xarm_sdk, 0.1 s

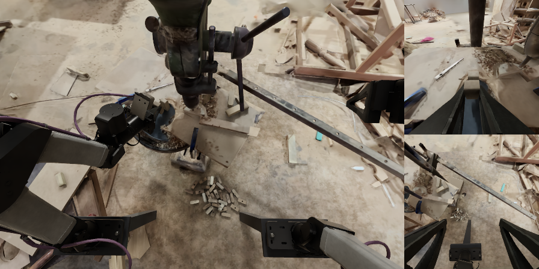R 274 -359 315, 48 -2 -88, -2 -100 1, 90. L 401 151 57, 79 -45 -41, -50 -86 -2, 22. Camera 96 -15 612, 35 0 -94, 1 -100 1
right.set_servo_cartesian([273.6, -358.7, 315.0, 179.5, -28.7, -0.8])
right.set_gripper_position(850)
left.set_servo_cartesian([401.1, 150.7, 57.0, -177.6, -66.0, -32.3])
left.set_gripper_position(210)

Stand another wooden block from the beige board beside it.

right.set_servo_cartesian([273.5, -358.6, 315.0, 179.6, -28.7, -0.8])
left.set_servo_cartesian([407.5, 144.7, 50.8, -177.8, -67.1, -33.5])
left.set_gripper_position(109)
